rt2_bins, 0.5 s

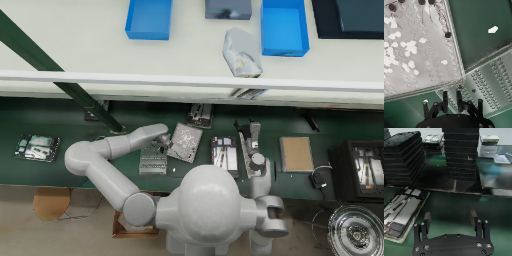R 459 -217 198, 95 15 -29, 16 -99 1, 71. L 323 217 73, 0 0 -100, -88 48 0, 16. Camera 61 46 1282, 30 2 -95, 4 -100 -1

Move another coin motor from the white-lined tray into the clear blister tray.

0 128 128 128 128 128 128 0 130 80 131 128 128 111 200
